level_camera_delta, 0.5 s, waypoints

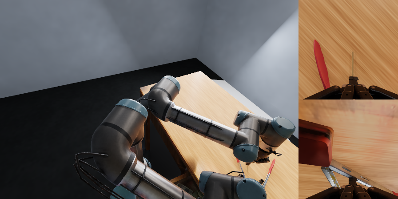R 457 771 240, 50 82 30, -51 0 86, 0. L 511 787 368, 0 100 0, 94 0 -34, 1. Camera 804, 0 68 73, 100 0 0

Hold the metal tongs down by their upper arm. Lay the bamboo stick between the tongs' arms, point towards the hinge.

R500500500500500501500 L500490501500500500511
